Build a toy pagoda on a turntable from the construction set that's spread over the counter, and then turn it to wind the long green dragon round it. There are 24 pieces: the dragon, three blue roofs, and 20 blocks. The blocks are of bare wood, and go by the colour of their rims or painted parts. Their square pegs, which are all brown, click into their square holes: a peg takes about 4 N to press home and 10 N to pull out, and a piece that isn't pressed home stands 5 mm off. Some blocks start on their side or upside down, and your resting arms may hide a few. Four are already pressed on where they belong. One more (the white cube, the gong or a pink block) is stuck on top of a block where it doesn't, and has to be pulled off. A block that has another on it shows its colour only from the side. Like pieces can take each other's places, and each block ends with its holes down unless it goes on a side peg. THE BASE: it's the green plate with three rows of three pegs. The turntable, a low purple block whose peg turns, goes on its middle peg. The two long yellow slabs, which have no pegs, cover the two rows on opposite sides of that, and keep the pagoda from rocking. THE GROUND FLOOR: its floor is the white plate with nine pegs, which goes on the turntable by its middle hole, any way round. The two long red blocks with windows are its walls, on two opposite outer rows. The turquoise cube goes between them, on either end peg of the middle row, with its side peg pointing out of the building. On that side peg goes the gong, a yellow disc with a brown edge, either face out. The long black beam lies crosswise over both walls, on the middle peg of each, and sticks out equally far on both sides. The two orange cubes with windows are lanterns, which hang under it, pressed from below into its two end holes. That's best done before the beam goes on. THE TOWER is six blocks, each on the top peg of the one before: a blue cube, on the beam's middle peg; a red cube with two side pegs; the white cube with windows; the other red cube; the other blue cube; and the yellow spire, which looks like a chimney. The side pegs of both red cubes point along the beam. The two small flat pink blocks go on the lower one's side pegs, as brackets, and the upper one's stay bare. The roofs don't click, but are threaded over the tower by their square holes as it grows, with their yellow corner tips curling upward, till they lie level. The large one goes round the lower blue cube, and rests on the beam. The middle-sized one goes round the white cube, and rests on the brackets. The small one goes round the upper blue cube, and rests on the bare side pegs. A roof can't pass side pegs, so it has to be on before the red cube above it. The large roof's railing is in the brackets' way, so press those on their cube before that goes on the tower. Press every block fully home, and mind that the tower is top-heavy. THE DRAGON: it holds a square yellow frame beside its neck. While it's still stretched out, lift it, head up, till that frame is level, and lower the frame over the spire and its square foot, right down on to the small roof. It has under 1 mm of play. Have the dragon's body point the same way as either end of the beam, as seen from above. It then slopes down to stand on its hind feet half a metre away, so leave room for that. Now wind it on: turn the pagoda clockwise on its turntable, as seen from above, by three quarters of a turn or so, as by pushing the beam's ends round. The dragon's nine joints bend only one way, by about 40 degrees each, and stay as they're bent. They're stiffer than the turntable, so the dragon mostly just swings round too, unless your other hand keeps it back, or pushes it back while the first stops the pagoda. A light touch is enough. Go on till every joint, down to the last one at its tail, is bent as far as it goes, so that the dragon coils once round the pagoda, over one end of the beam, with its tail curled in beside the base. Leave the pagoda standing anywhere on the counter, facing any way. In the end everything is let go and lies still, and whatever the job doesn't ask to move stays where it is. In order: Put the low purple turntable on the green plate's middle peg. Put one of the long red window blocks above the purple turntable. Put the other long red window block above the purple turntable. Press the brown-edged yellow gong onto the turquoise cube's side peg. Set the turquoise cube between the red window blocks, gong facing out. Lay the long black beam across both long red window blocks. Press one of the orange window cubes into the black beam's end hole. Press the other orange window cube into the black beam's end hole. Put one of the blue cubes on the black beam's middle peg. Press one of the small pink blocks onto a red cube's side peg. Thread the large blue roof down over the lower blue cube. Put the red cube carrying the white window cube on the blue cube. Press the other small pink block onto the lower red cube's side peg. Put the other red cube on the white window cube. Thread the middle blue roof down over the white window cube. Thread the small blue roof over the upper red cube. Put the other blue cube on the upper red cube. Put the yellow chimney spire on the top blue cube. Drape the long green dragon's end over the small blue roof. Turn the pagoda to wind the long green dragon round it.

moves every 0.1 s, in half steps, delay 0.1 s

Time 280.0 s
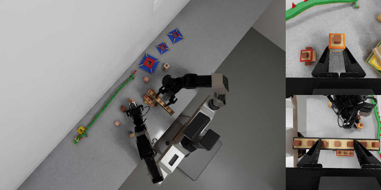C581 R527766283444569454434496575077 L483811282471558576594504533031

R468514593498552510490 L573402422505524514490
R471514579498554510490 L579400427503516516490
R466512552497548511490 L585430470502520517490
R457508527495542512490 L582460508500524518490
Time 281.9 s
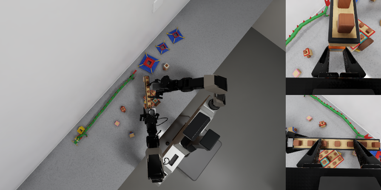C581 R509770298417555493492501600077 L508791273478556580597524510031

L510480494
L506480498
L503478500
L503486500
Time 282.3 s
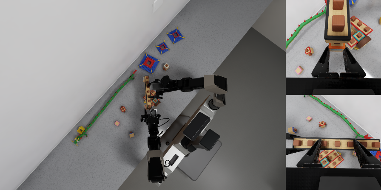C581 R509770298417555493492501600077 L509788272478557580596525509031

L501492499
hold
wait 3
L499496501500498503490
L497492503
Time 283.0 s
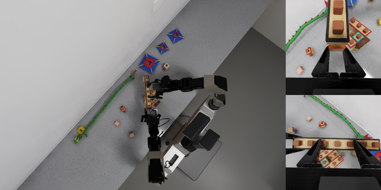C581 R509770298417555493492501600077 L509787272477556579596526510031

L500486506
L501484504
L504486502
L508490500
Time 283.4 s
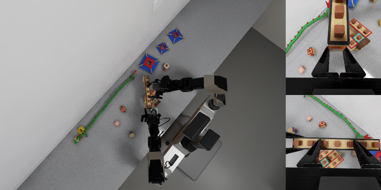C581 R509770298417555493492501600077 L509785272477556579596527510031

L504492504
L500496508
L494496505
L491496502
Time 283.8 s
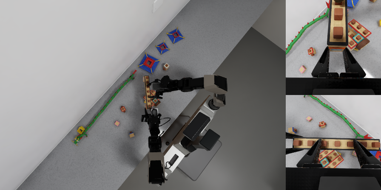C581 R509770299417555493492501600077 L510784273476556579596527510031

L497496497
L500498494
L500498497
L498498504
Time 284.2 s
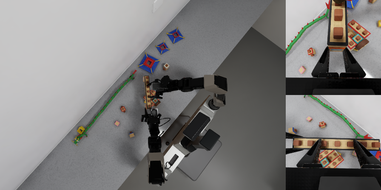C581 R509770298417555493492501600077 L510784272477556580596526509031

L498498504
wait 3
R500512503502500496490 L500486506504500499490
R501522504502500490490 L504472510510502499490
R502530506502502490490 L505460514513502499490
R504540504502502487490 L506448516516502499490
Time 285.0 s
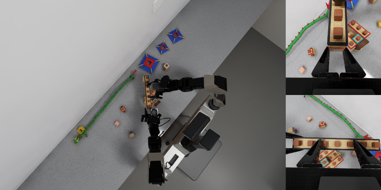C581 R509769299417556493492501600077 L510784273477556580596526510031

R503536503502502490490 L508452515516504499490
R503536503502502490490 L506454516517504498490
R503536503502502490490 L508454515517504498490
R503536503502502490490 L508454515517504498490
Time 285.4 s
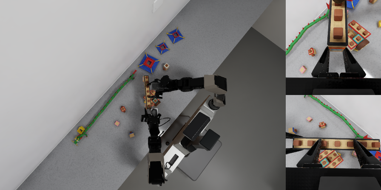C581 R509769298417555493492501600077 L509783273477556579596526510031

R499510501500500497490 L505482506507502499490
R494484500497500505490 L504508496497502500490
R493482498498500507490 L503510495496502498490
R496486498 L503512495494502500490
R497492500 L503508497
R497492500 L503506497
R497492500 L503504497
